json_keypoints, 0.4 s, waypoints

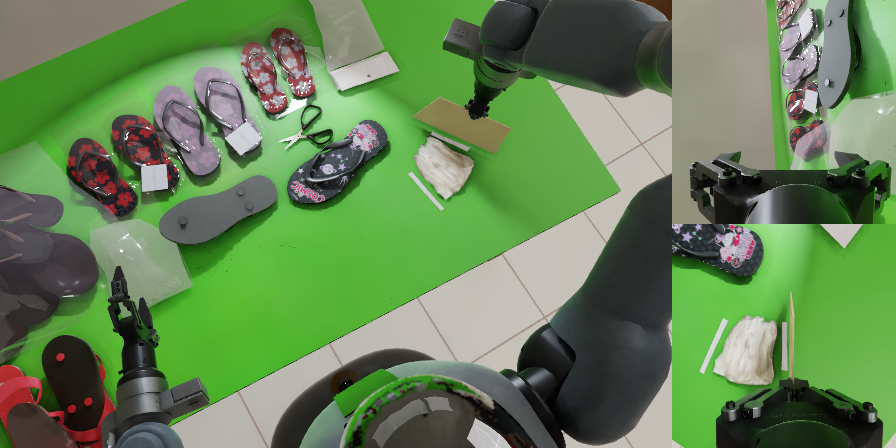R 421 -443 130, 1 -3 -100, 55 -84 3, 2. L 446 228 179, 91 -21 -36, -35 8 -93, 102. Camera 119 30 1200, 23 -13 -96, -51 -86 0
{"right": {"points": [419.5, -439.8, 250.0, 415.1, -434.3, 129.7, 427.0, -452.6, 130.4]}, "left": {"points": [337.1, 252.9, 221.6, 425.2, 232.8, 121.8, 467.5, 222.7, 235.8]}}

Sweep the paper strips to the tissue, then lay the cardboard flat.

{"right": {"points": [420.0, -443.9, 270.8, 416.6, -440.0, 150.5, 427.4, -456.7, 151.3]}, "left": {"points": [337.3, 253.0, 221.7, 425.1, 233.0, 121.4, 467.8, 222.7, 236.3]}}
